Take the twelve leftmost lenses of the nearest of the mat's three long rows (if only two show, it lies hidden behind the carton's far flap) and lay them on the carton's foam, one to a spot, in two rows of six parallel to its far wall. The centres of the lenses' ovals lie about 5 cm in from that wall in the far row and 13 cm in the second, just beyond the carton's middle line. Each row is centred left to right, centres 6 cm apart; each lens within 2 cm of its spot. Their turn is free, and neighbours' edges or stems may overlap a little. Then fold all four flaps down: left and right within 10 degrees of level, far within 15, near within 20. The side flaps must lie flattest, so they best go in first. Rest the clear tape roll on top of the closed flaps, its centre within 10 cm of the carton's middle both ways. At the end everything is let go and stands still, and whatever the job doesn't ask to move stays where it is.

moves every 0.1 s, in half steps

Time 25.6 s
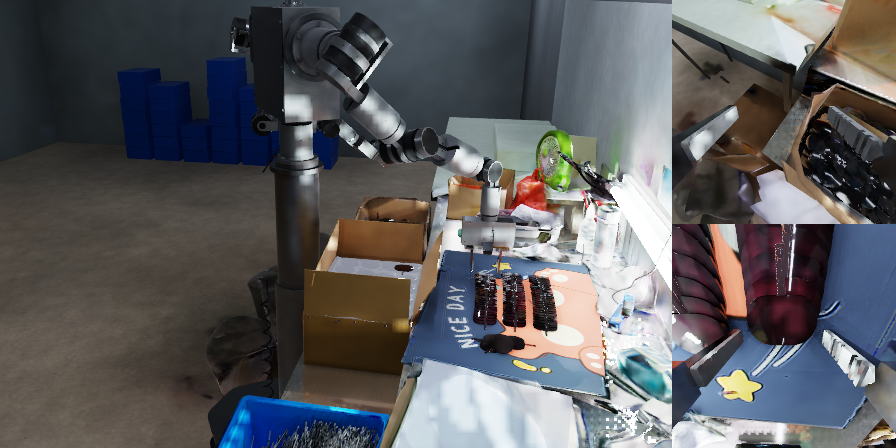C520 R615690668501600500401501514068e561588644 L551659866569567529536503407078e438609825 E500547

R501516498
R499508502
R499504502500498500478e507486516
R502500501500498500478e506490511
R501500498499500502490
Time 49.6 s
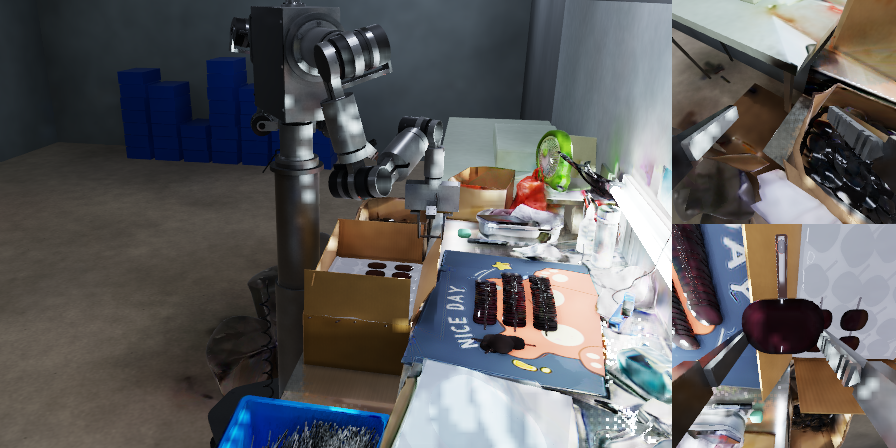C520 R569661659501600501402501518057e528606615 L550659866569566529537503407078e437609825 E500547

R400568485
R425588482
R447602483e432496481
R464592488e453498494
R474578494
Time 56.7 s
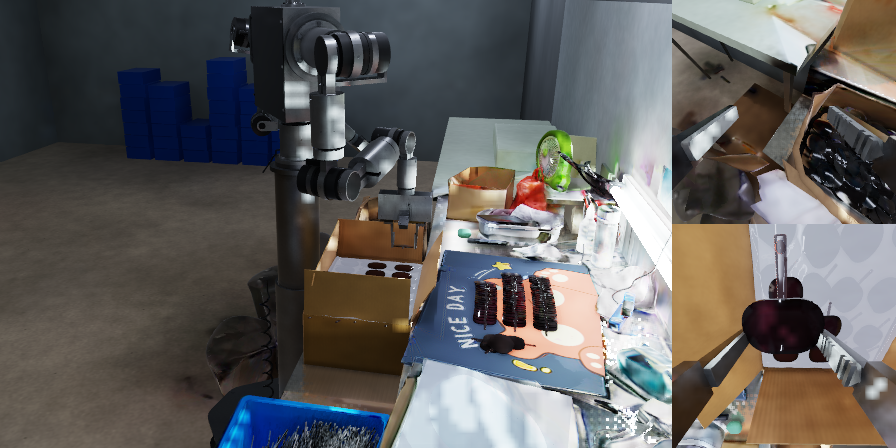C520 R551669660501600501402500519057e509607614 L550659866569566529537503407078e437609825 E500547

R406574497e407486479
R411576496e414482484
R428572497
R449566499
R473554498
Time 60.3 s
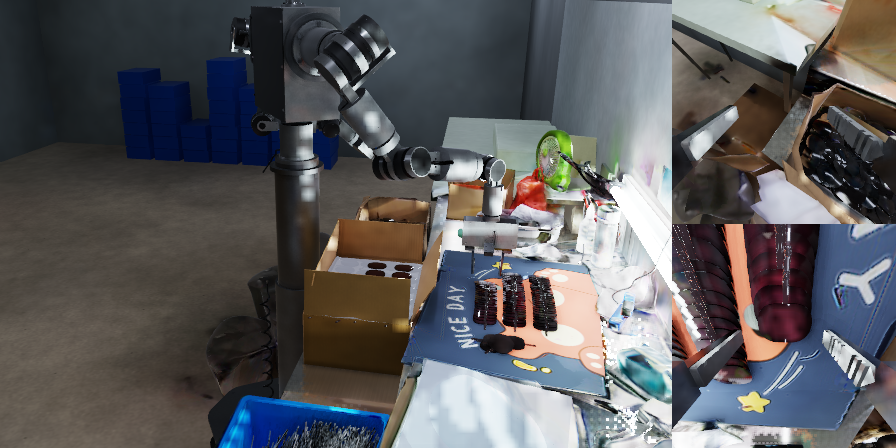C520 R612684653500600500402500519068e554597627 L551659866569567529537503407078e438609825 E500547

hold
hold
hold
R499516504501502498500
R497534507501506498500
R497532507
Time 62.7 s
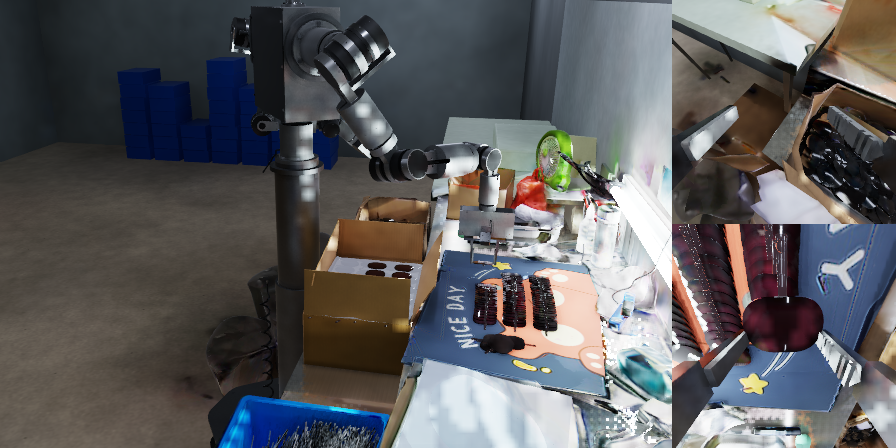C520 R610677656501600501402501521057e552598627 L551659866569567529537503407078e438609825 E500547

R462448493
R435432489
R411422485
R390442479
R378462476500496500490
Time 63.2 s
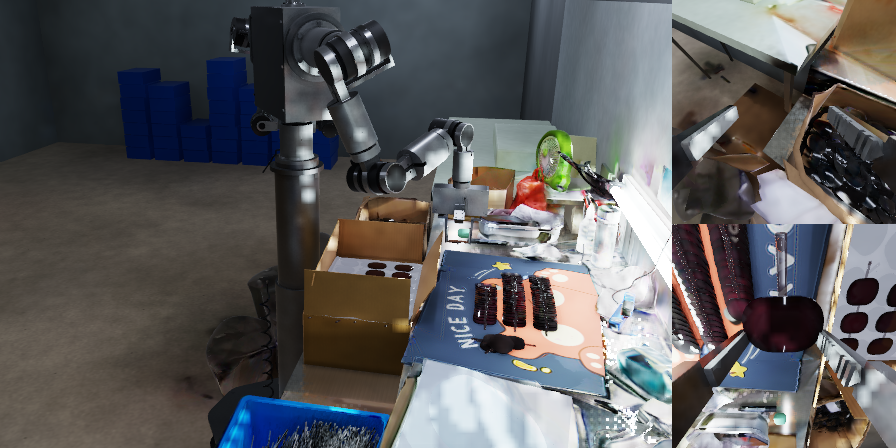C520 R587660652501600501402501521057e535605618 L550659866569566529537503407078e437609825 E500547

R372490474
R372510476
R383542469497498503490
R396566468
R421586470
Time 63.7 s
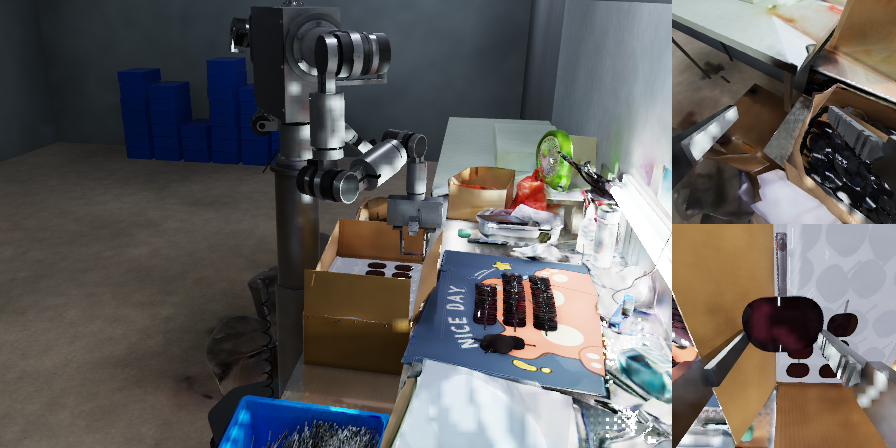C520 R559667646501600500402501519057e509607608 L550659866569566529537503407078e437609825 E500547

R443598470
R460592475e447488487
R473582482e463494500
R484562491
R494546498
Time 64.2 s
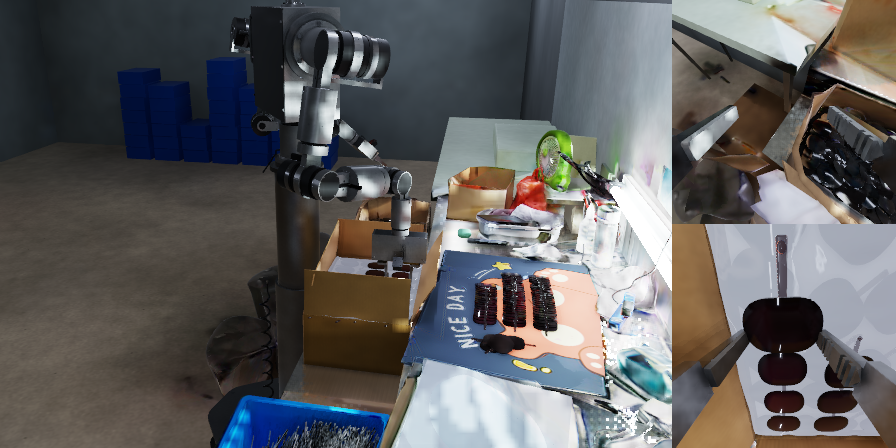C520 R549691641500600500402500519057e498604604 L551659866569566529537503407078e438609825 E500547

R500524500500498500514
R500504500501500498511
hold
hold
hold
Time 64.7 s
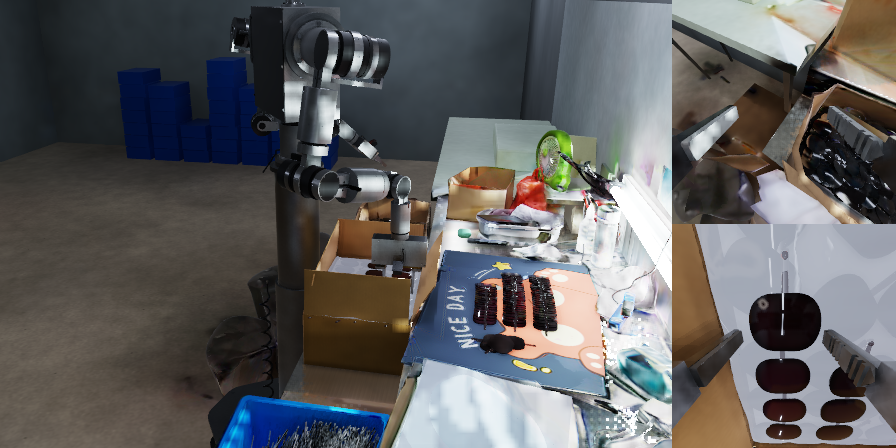C520 R549692641501600500402501519068e498604604 L551659866569566529537503407078e438609825 E500547

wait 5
R504470502
R506440502
R521412511
R537392519
R559396526
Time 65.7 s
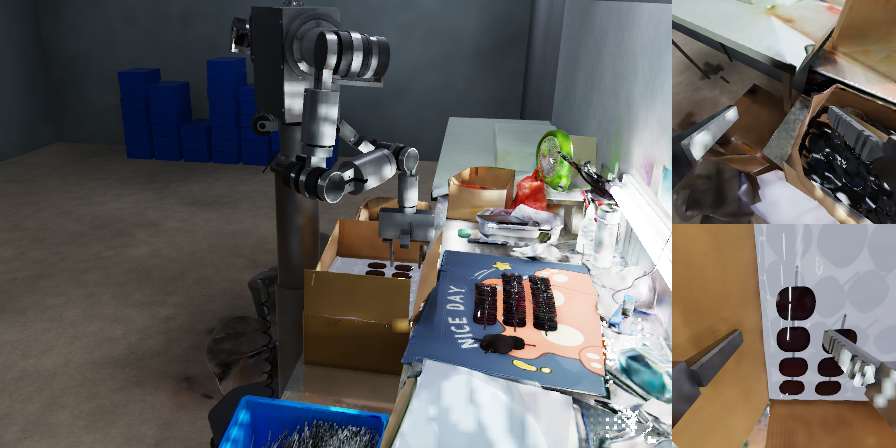C520 R555672643501600500402501520068e504605607 L551659866569566529536503407078e438609825 E500547

R574404525
R597432522
R618458522e617502551
R626486520502500501500e612492543
R624508517
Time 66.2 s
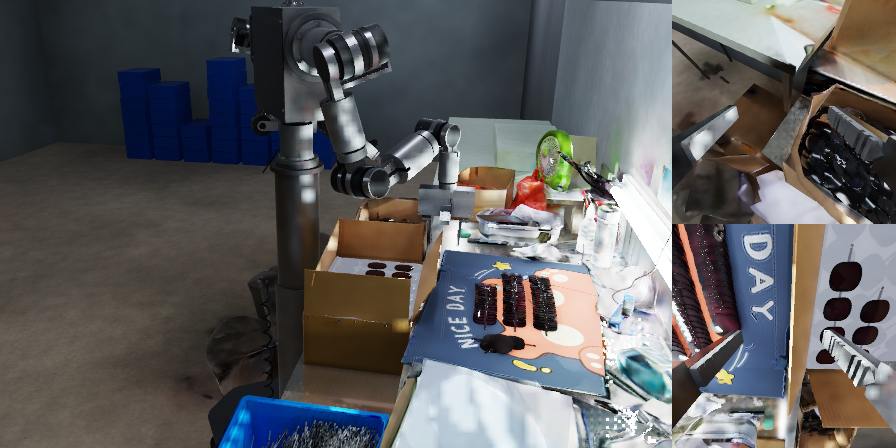C520 R580660648500600500402500519068e528607617 L551659866569566529536503407078e438609825 E500547

R613534513
R604554514
R584572510
R570584509
R553574508
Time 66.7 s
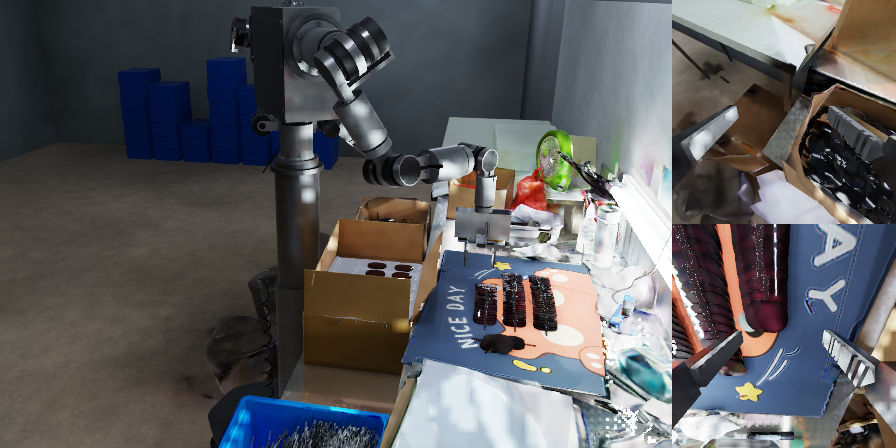C520 R607679650500600500402500520068e548601624 L551659866569567529536503407078e438609825 E500547

R542558508
R522530504
R506504500
hold
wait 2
R501518498500506500500
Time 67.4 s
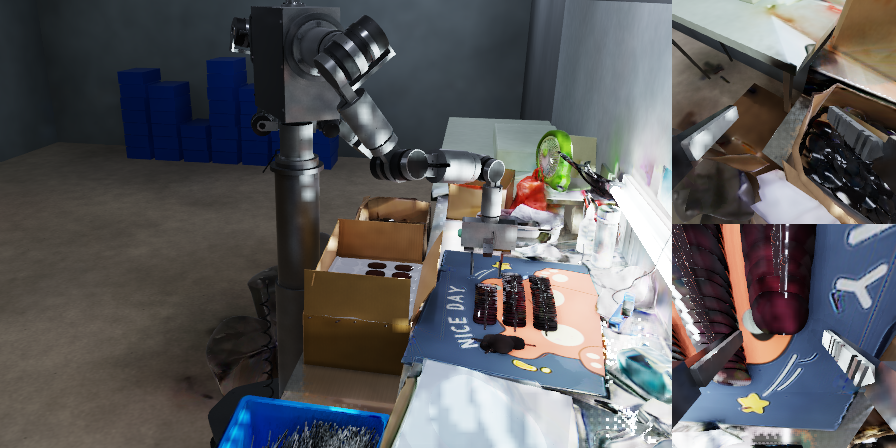C520 R611684651500600500402500519068e552598627 L551659866569567529536503407078e438609825 E500547

R502534494500512500500
R504530495500508500500
R501526496500504500500
R502518501
R502510501
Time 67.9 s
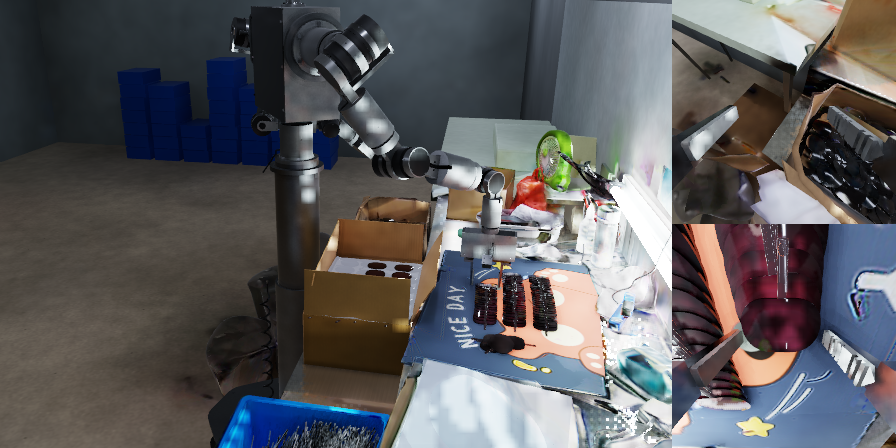C520 R611692650500600500403500525068e554597629 L551659866569567529536503407078e438609825 E500547

R500502500500500500478
R500500500500500500478
R500500500500500500490
R500498500500500500490
R500500500500500500490
R497470503
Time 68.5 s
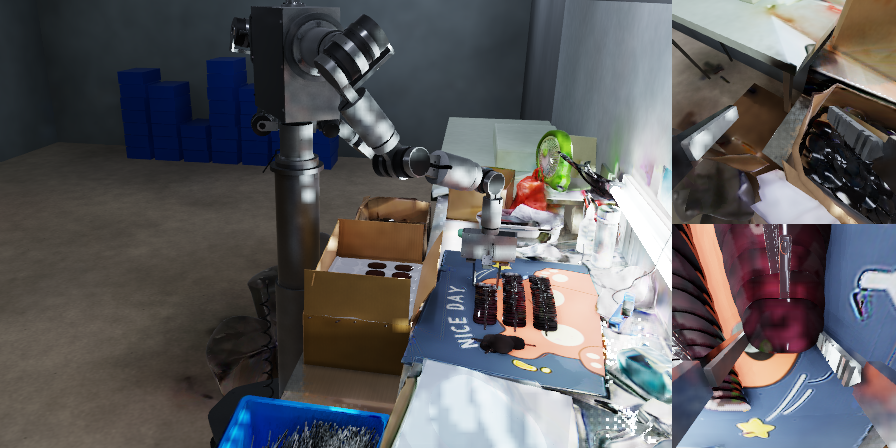C520 R611691651500600501403500525057e554597629 L551659866569567529536503407078e438609825 E500547

R494440504
R495436502
R493438501
R497462503
R496492499
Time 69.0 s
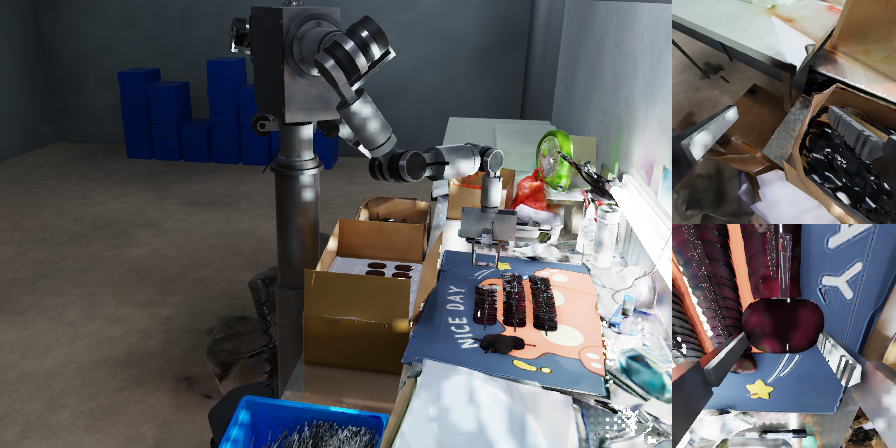C520 R610678652500600501403500525057e551599626 L551659866569567529536503407078e438609825 E500547

hold
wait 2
R481474499
R462450498
R434432497
R409422496
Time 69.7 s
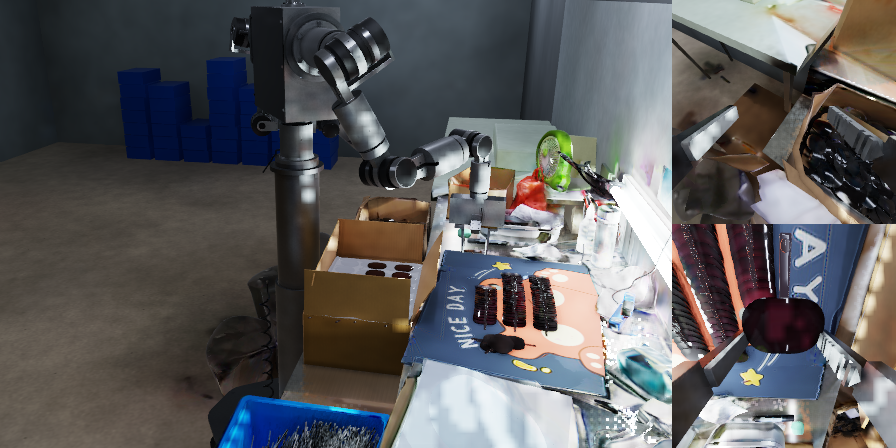C520 R600665652501600501403501525057e543603622 L550659866569566529537503407078e437609825 E500547

R388442493500496500490
R377462495500494500490
R367490491499494502490
R371506493499494502490
R373530487
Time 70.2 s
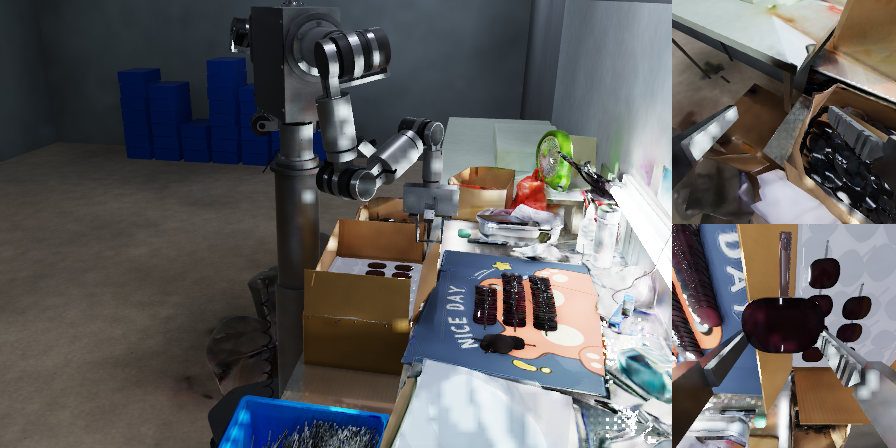C520 R567660650501600501402501521057e517607616 L550659866569566529537503407078e437609825 E500547

R379544485499496502490
R390556483
R399566483
R405572483e398468474
R408574482e407464479
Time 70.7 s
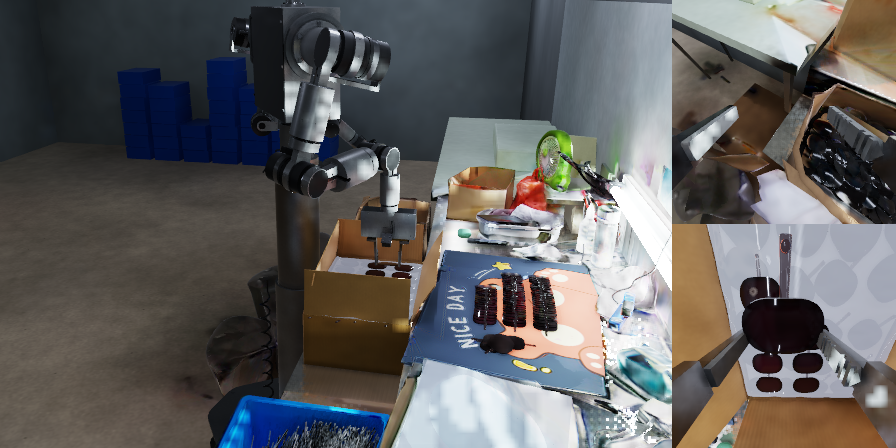C520 R542675647501600501402501519057e491603607 L550659866569566529537503407078e437609825 E500547

R425570487
R445568491
R470556494
R492544499
R500522500500500500514
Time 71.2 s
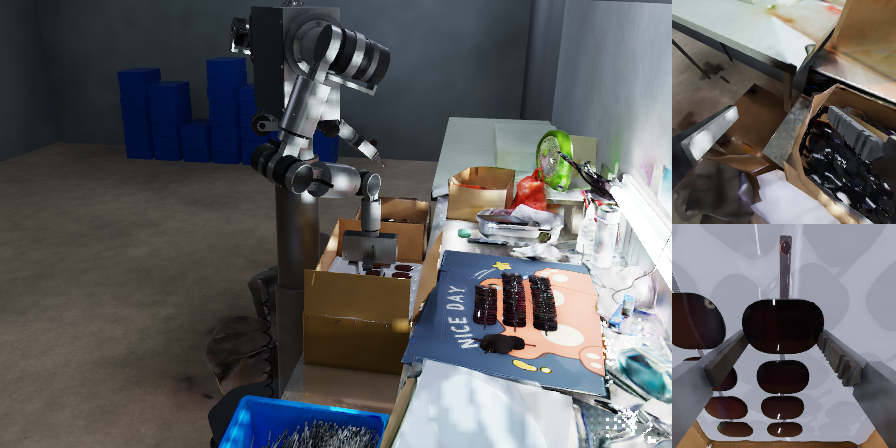C520 R529692644500600500402500519062e482599605 L551659866569566529537503407078e438609825 E500547

R500504500500500500511
hold
hold
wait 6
R506470500
R510442502
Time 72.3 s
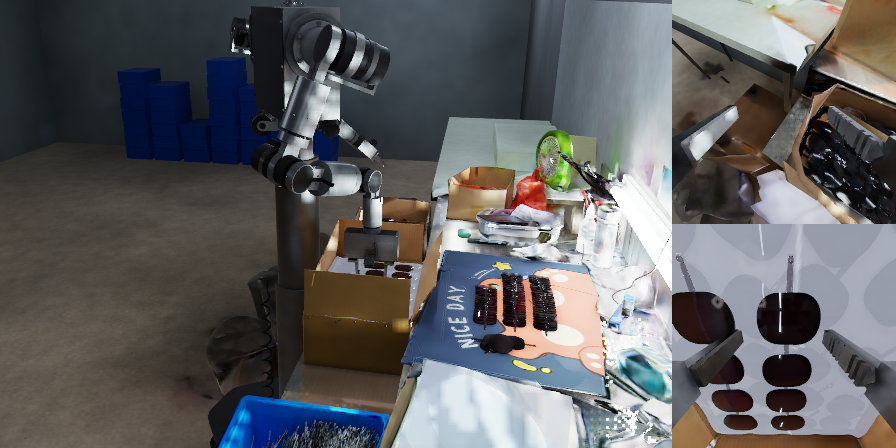C520 R531688645501600500402500520068e484599605 L551659866569566529537503407078e438609825 E500547

R542428504
R577418507
R592418511
R594420512
R604428509
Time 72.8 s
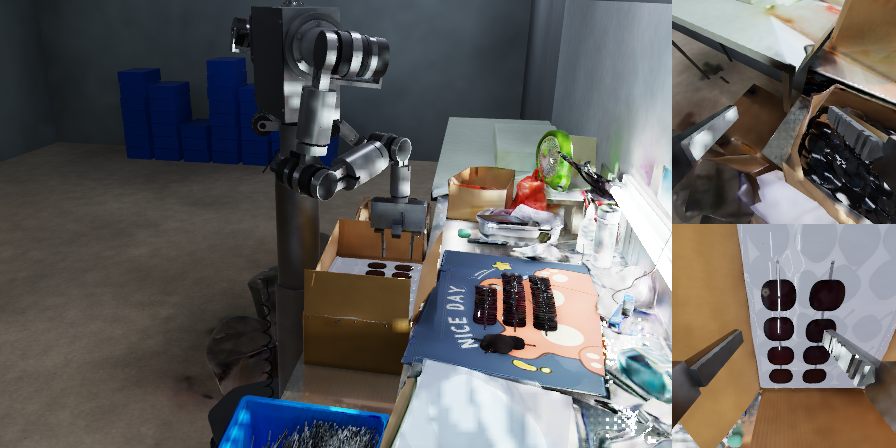C520 R548669646500600500402500520068e497605610 L551659866569566529536503407078e438609826 E500547

R611438508
R618456506e613512541
R623470504501502498500e611500534
R626490503
R622508501
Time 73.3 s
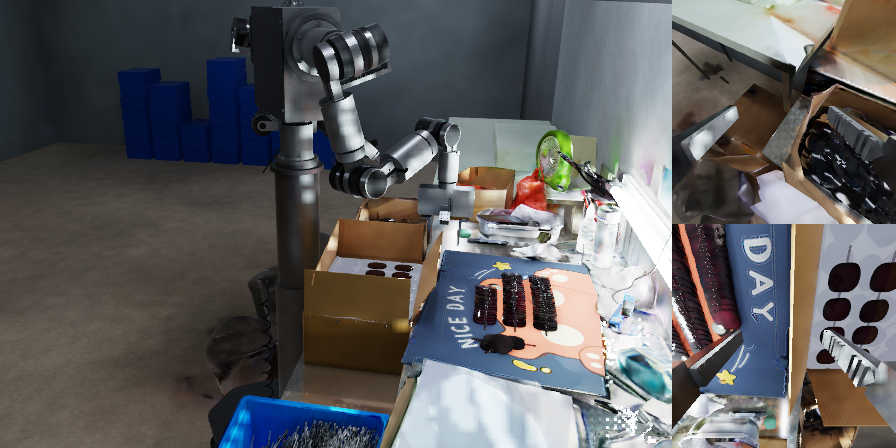C520 R583660647500600500402500521068e529607619 L551659866569566529536503407078e438609825 E500547

R612536500500502500500
R606554499
R584572499
R567586499
R554574500
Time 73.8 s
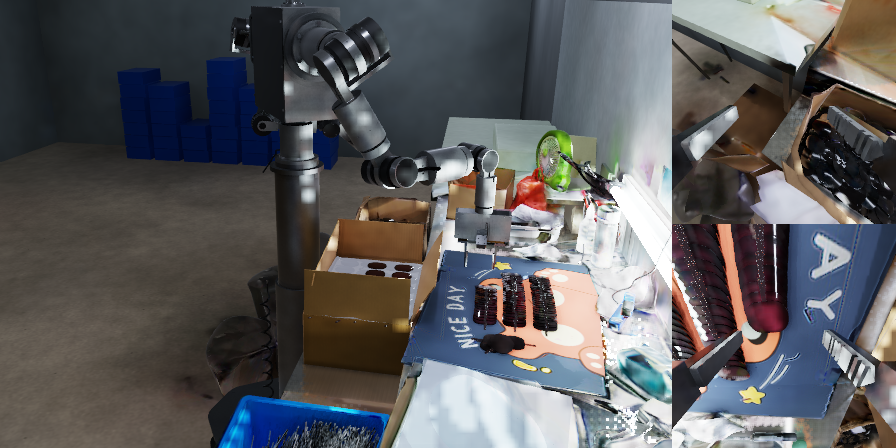C520 R606678647500600500402500522068e546602623 L551659866569567529536503407078e438609825 E500547

R540556501
R521528502
R506506500
hold
hold
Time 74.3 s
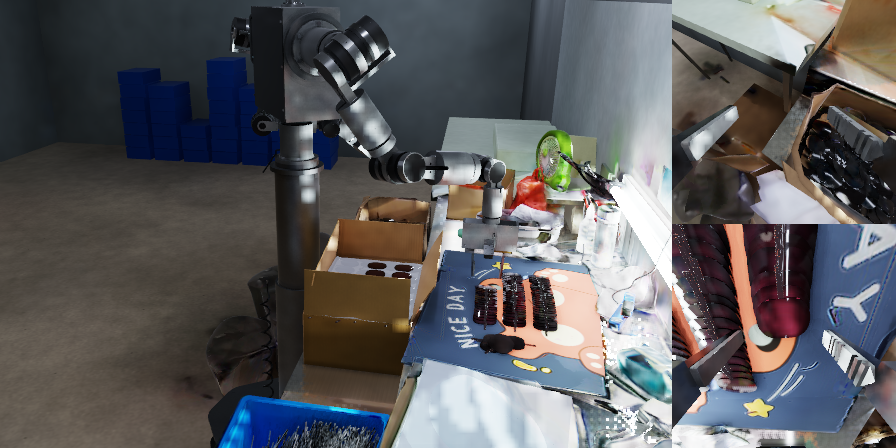C520 R611683647501600500402501522068e551599625 L551659866569567529536503407078e438609825 E500547

hold
R497520501501494498500
R497540503501488498500
R497536501500490500500
R497528501
R501516503
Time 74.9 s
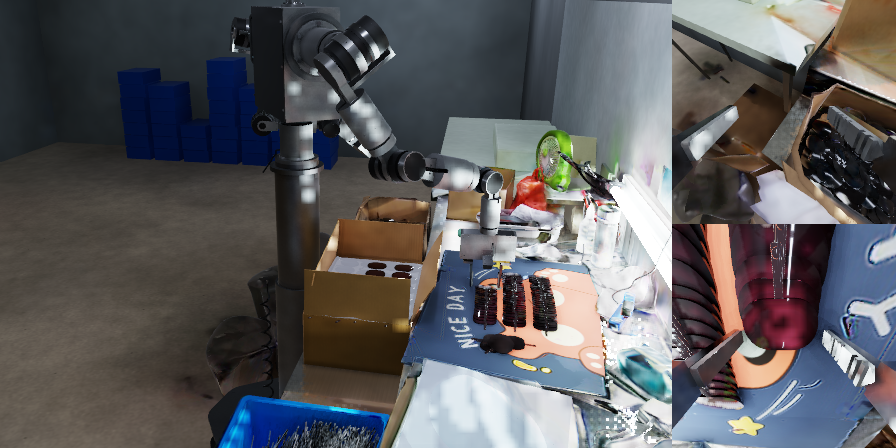C520 R610691647501600500401501516068e551599626 L551659866569567529536503407078e438609825 E500547

R501508503
R500504500500498500478
R500500500500498500478
R500500500500500500490
R500500500500500500490
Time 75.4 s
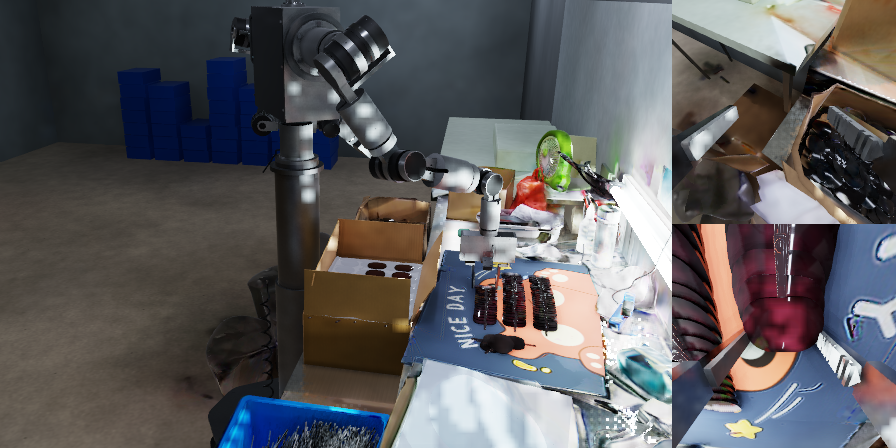C520 R610692648501600500401501515057e551599627 L551659866569567529536503407078e438609825 E500547

R500500500500500500490
R497470501
R494440504
R492434503
R492438503
R495464502
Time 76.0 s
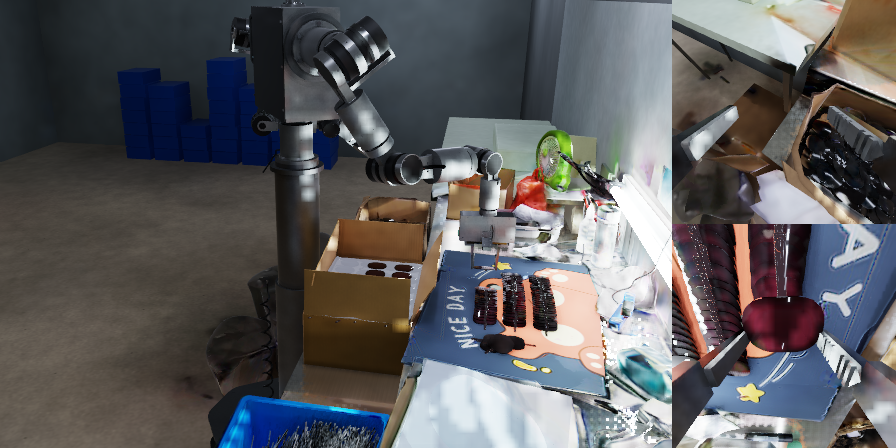C520 R609678649501600501401501514057e549600624 L551659866569567529536503407078e438609825 E500547

R500492500
hold
hold
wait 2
R483478495
R467456491
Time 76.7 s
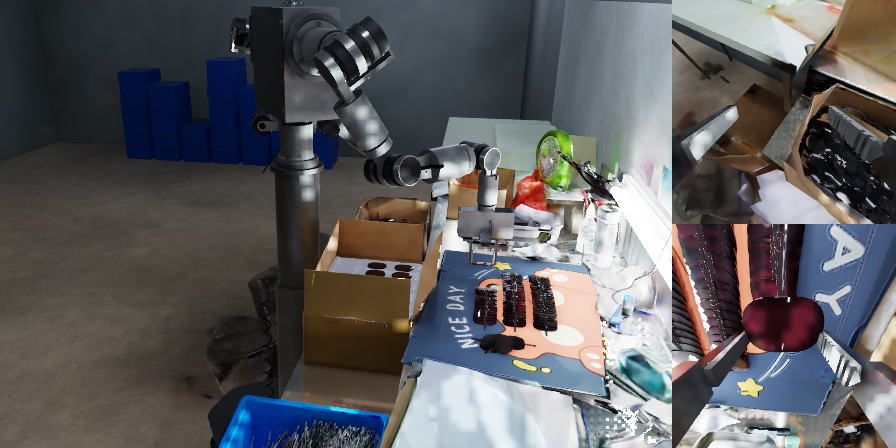C520 R607674649502600501401501514057e546602623 L551659866569566529536503407078e438609825 E500547

R440438482
R421426477
R405440472
R394456470499504502490
R385478469
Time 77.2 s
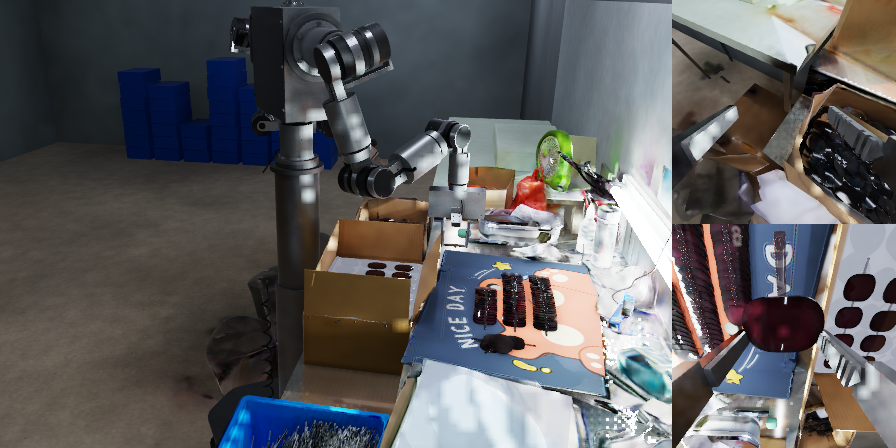C520 R583659642501600501401501516057e529606615 L550659866569566529537503407078e437609825 E500547

R384494468500504500490
R385514464
R388530463499504502490
R408556460
R423574460
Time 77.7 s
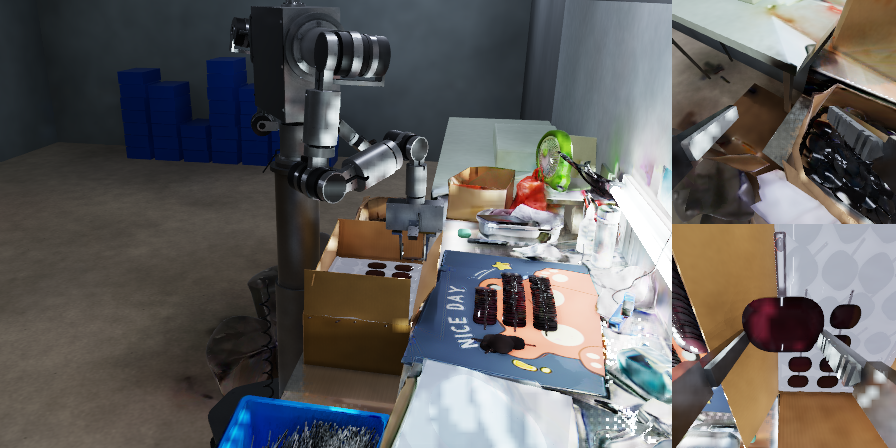C520 R556667633501600501402501519057e500605605 L551659866569566529537503407078e438609825 E500547

R440584463
R452592463
R466580473e462488498
R479568483e479496509
R490554494
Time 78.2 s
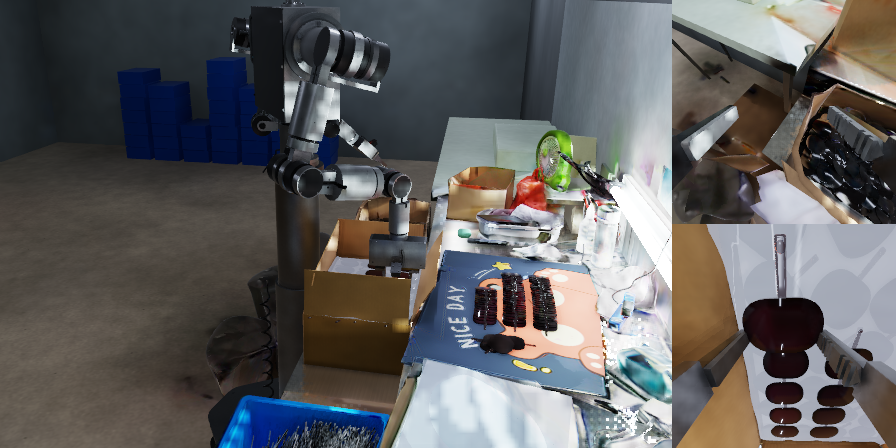C520 R546688626501600501402501519057e488601601 L551659866569566529536503407078e438609825 E500547

R496542499
R502518501500500500514
R502502501500500500511
hold
hold
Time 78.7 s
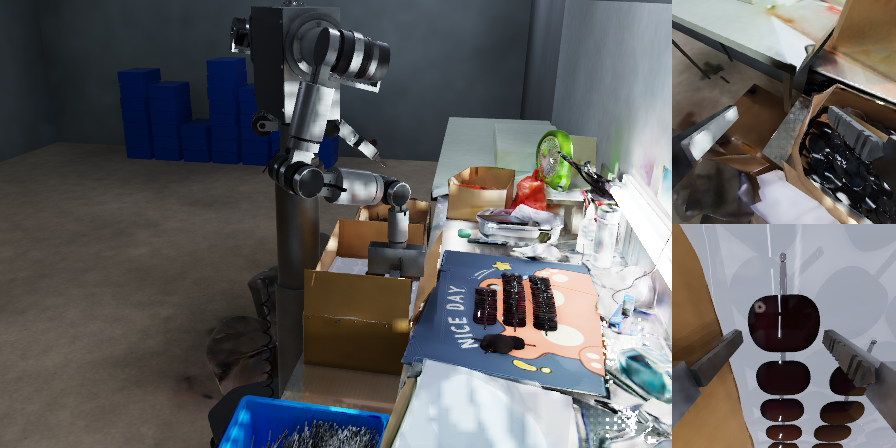C520 R546692626500600500402500519068e488601602 L551659866569566529536503407078e438609825 E500547

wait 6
R502470501
R505438504
R523410518
R542392530
R564396534
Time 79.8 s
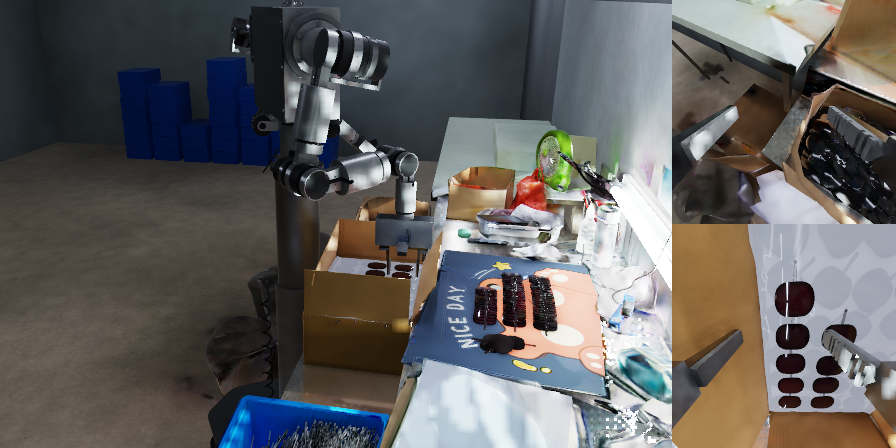C520 R551674629500600500402500519068e492603603 L551659866569566529536503407078e438609825 E500547

R576404535
R600432536e618526556
R618460534e629516554
R629484534
R627504527
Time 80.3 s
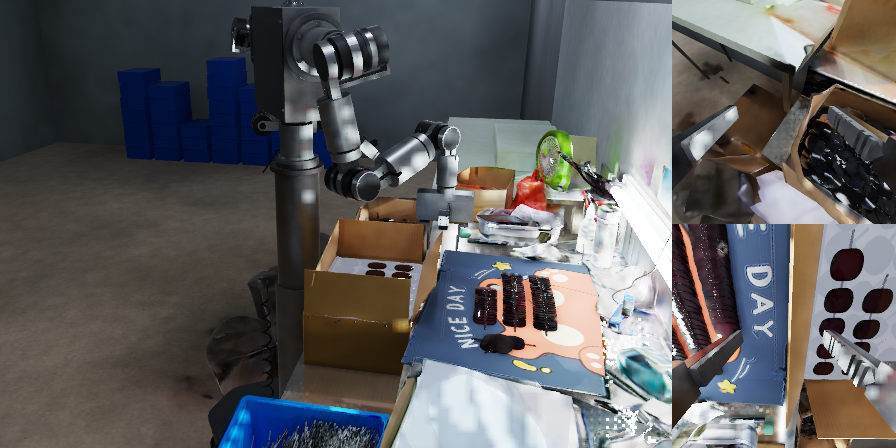C520 R577660638500600500402500520068e522608615 L551659866569566529536503407078e438609826 E500547

R618532523
R605554523
R589570520
R576586515
R559574513
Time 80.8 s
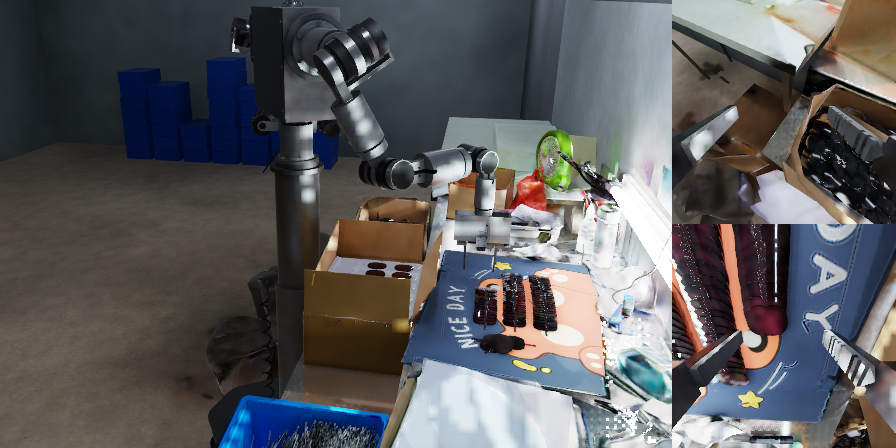C520 R605678643500600500402500520068e544603622 L551659866569567529536503407078e438609825 E500547

R544562509
R524532505
R506504502
hold
hold
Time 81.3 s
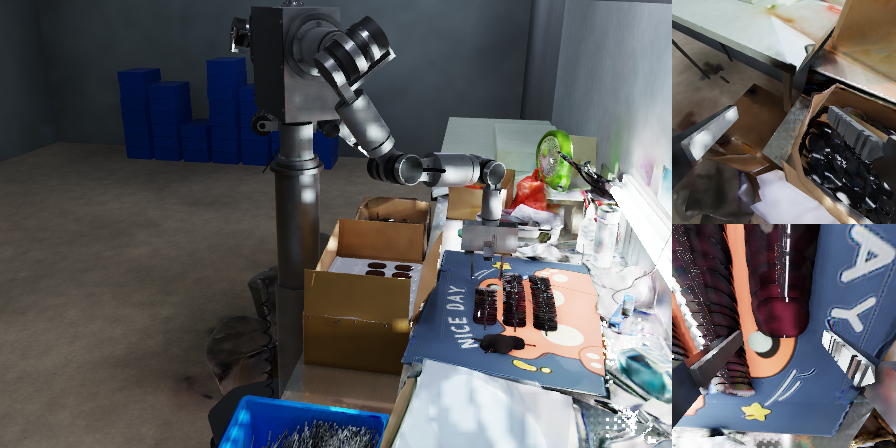C520 R610684644501600500402501519068e549600625 L551659866569567529536503407078e438609825 E500547

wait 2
R502518501
R502538501
R502534501
R500526500
R500516500
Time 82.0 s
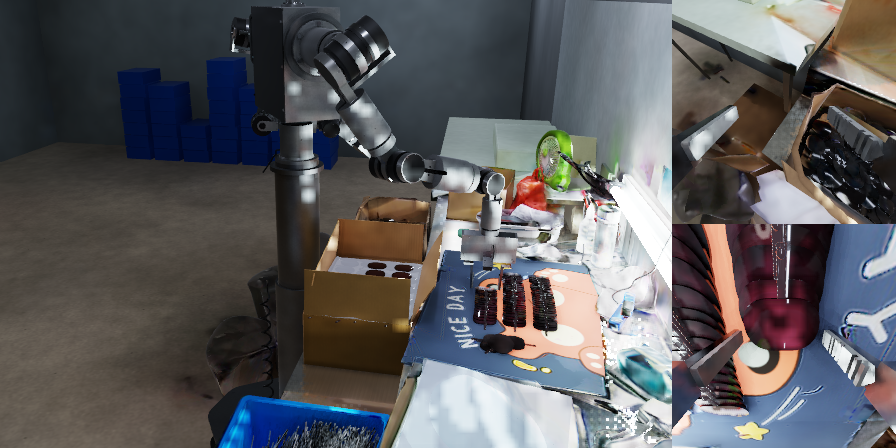C520 R610691644501600500402501519068e550600626 L551659866569567529536503407078e438609825 E500547

R500510500
R502504501500502500478
R502500501500502500478
R500498500500500500490
R500498500500500500490
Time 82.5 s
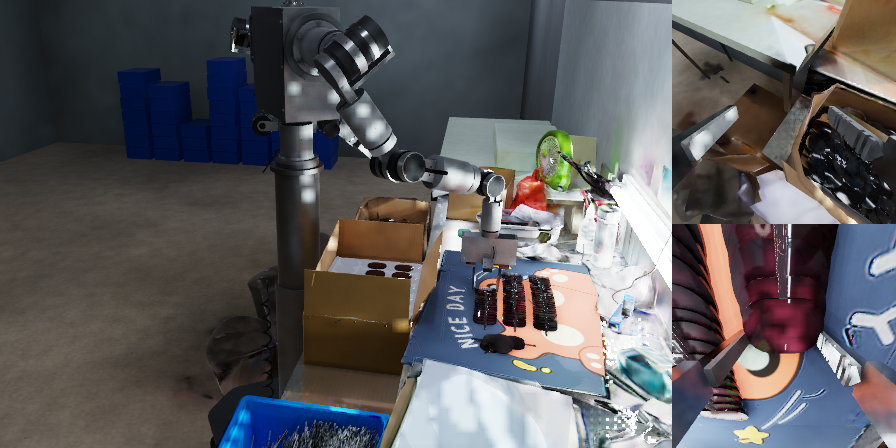C520 R610692645501600500402501520057e550600627 L551659866569567529536503407078e438609825 E500547

R500500500500500500490
R497470503
R494442504
R492436503
R492436503
R496464500
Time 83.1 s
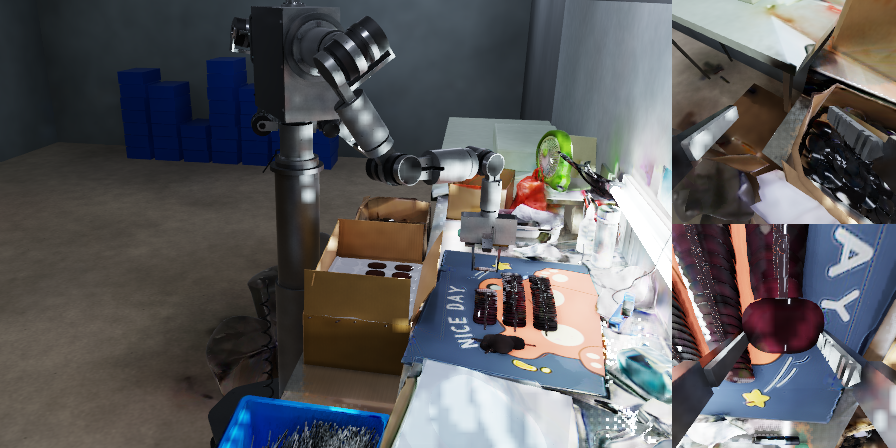C520 R609678646501600500402501519057e548601625 L551659866569567529536503407078e438609825 E500547

R498492499
hold
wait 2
R484476498
R467454495
R441438491
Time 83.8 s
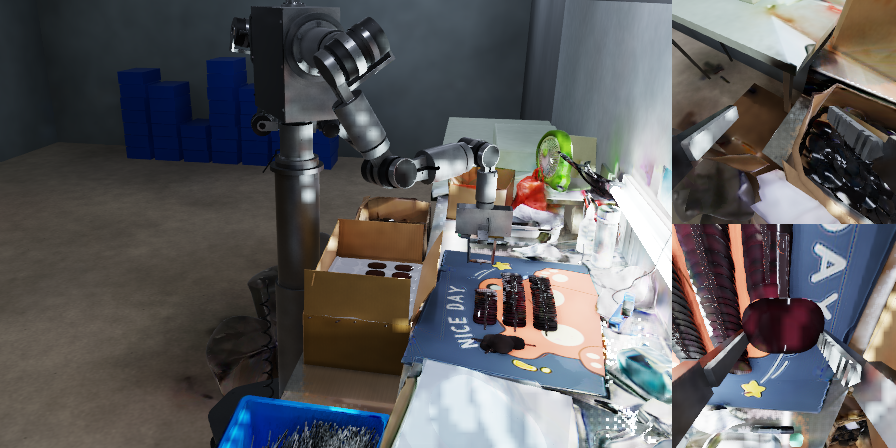C520 R604671646501600500402501519057e543603623 L551659866569566529537503407078e438609825 E500547

R420428489
R404440487
R390456484
R382478482
R378496483
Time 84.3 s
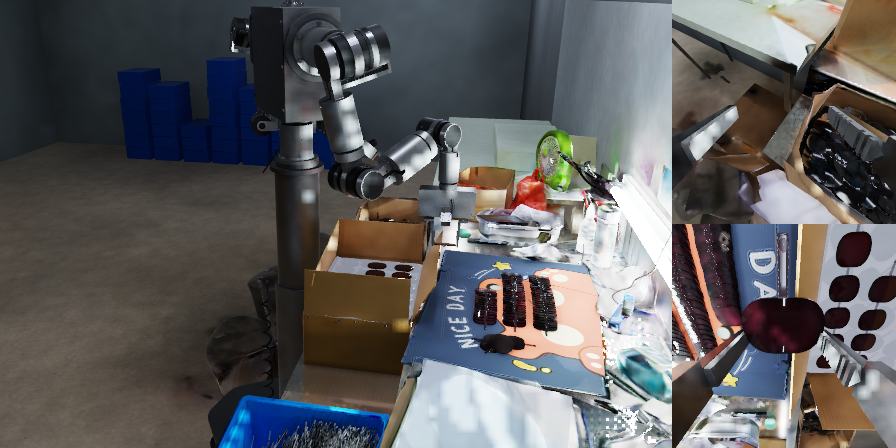C520 R576659642501600501402501520057e522608617 L550659866569566529537503407078e437609825 E500547

R383514480
R386526477
R391540475
R398550474
R405558472
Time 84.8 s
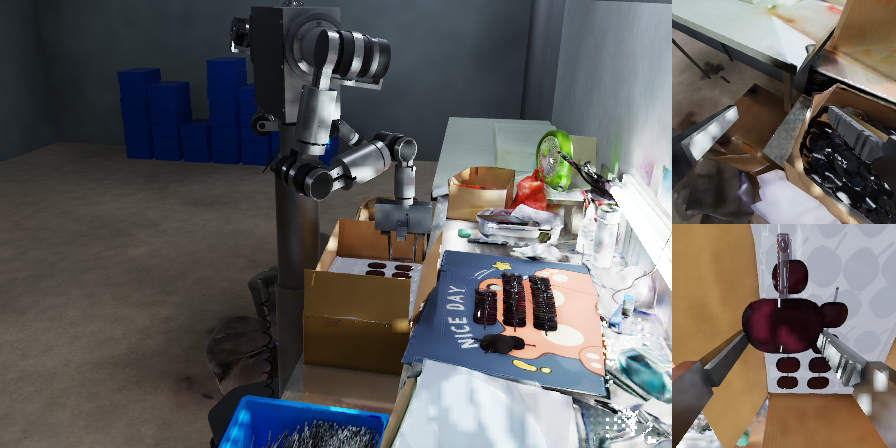C520 R548668636501600501402501520057e492603608 L550659866569566529537503407078e437609825 E500547

R410564472
R414566474
R416566472
R437562479
R456560486
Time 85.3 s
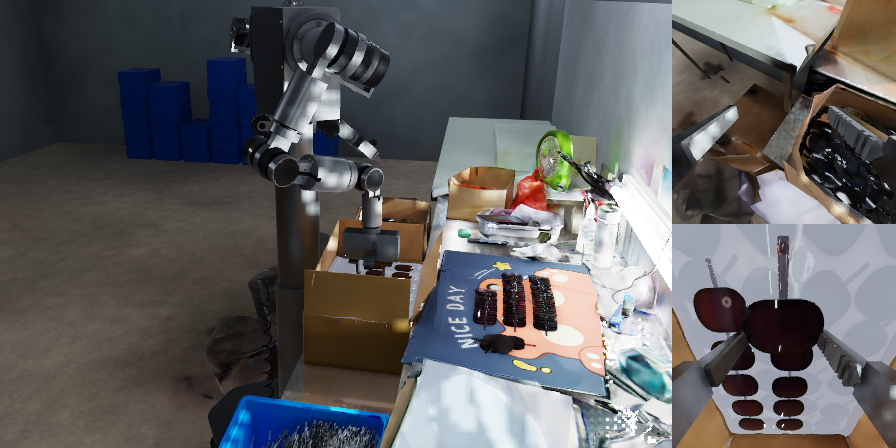C520 R529686630501600500402500519057e474594602 L551659866569566529537503407078e438609825 E500547

R479548494
R494538498
R500520500500498500514
R501504503501498498511
hold
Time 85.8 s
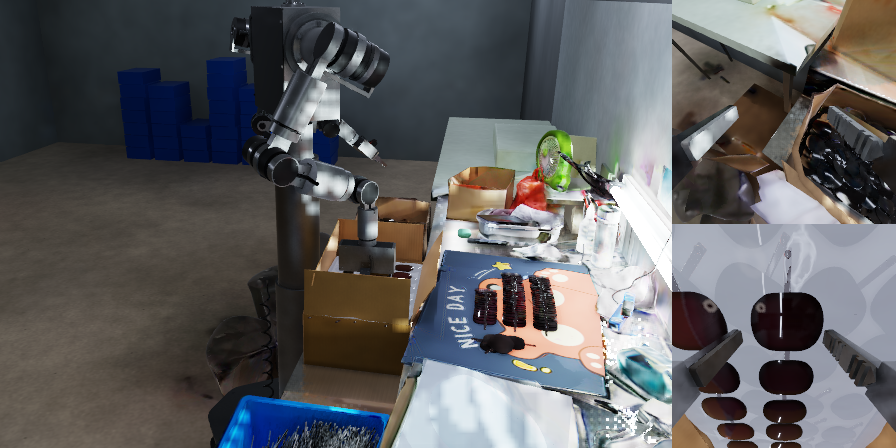C520 R527693630501600501402501519069e473593602 L551659866569566529536503407078e438609825 E500547

hold
hold
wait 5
R504470500
R510440502
R545428512
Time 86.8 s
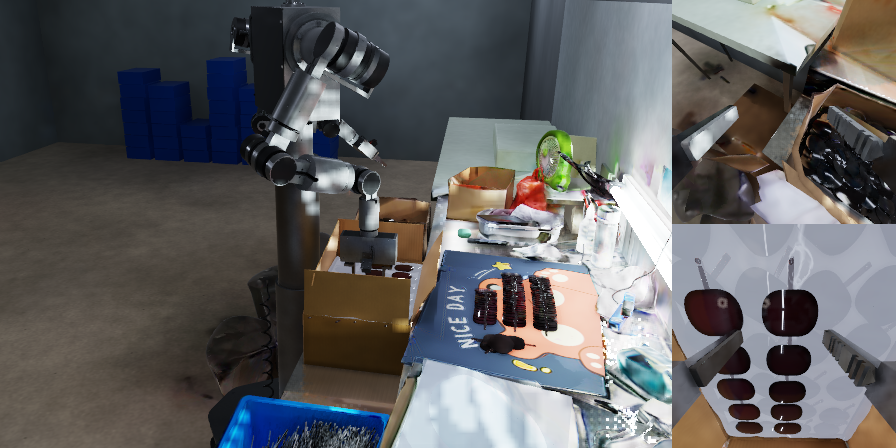C520 R529684630501600501402501519068e475594602 L551659866569566529536503407078e438609825 E500547

R581420520
R594418523
R596420523
R605430522
R611440523
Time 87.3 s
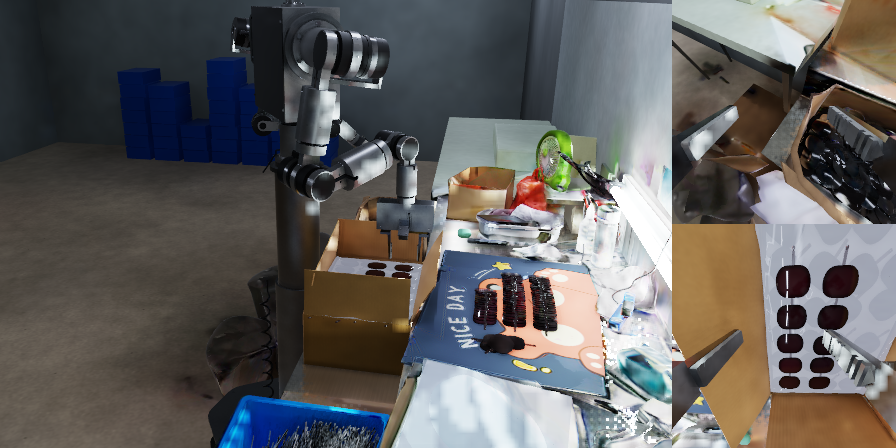C520 R555664636501600500402501520068e498605609 L551659866569566529536503407078e438609826 E500547

R619456519
R628470519500500500500e634512542
R628490514e623500536
R627508512
R615534509
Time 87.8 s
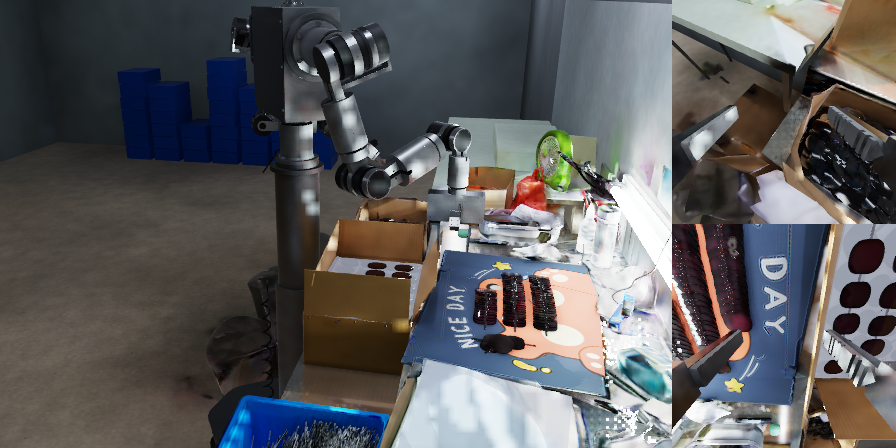C520 R588662640500600500402500519068e530607618 L551659866569567529536503407078e438609825 E500547

R604552509
R585570508
R572584507
R556572505
R542558504
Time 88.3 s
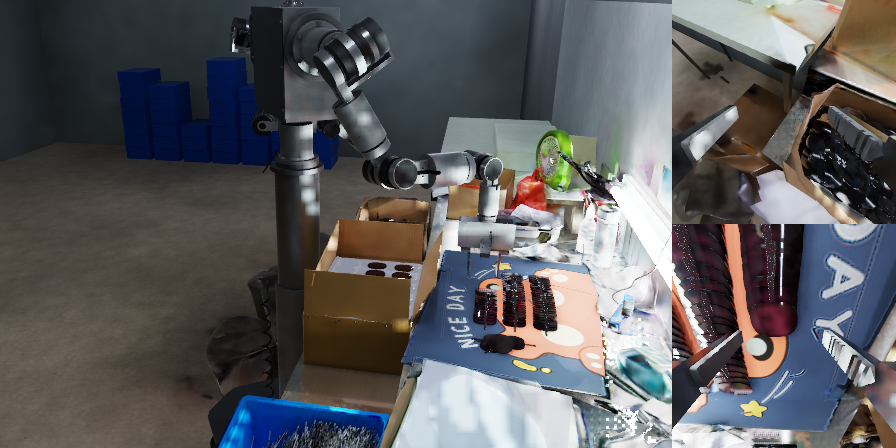C520 R607682641500600500402500519068e546602622 L551659866569567529536503407078e438609825 E500547

R523530503
R506504500
hold
hold
hold
R500518504
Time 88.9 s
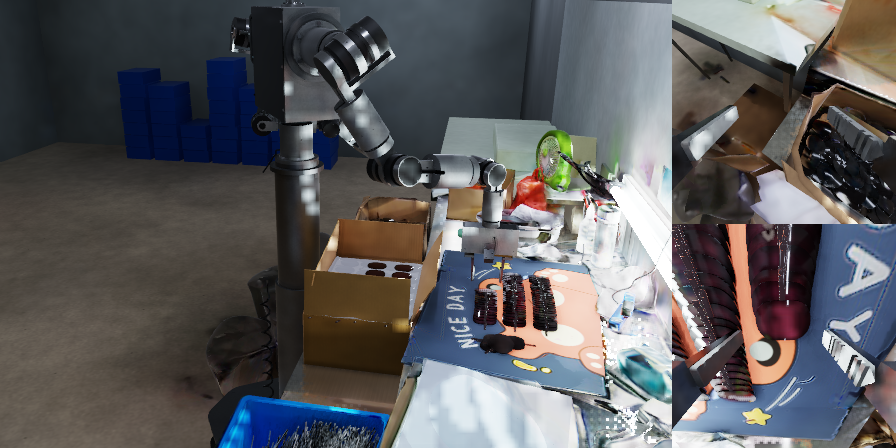C520 R609684641501600500402501519068e548601623 L551659866569567529536503407078e438609825 E500547

R500534506
R500532504
R501526503
R499518502
R501508503
